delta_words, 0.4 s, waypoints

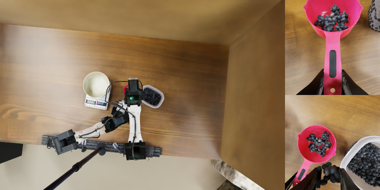R -49 1218 103, -2 97 24, 100 0 10, 21. L -123 1303 28, 24 75 62, 93 2 -37, 20. Camera 1342, 0 100 7, 100 0 0

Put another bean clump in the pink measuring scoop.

R left 35 down 45 away 20 tipnear 10 ccw 3 tipleft 6 close 2 L up 1 away 1 tipaway 1 close 20
